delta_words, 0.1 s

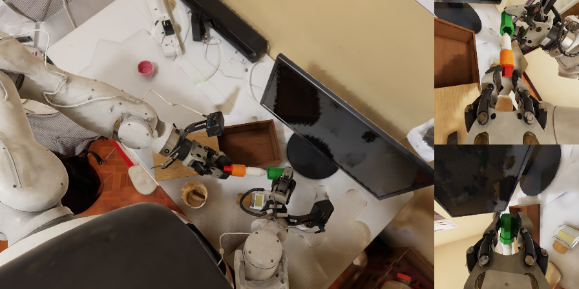R 181 866 166, 38 44 81, -4 89 -46, 31. L 20 866 173, 84 39 -37, -4 -65 -76, 20. Camera 1041, 0 96 27, 100 0 0

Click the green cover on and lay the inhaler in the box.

R away 1 tipaway 1 tipleft 1 close 31 L right 0 tipaway 0 close 20
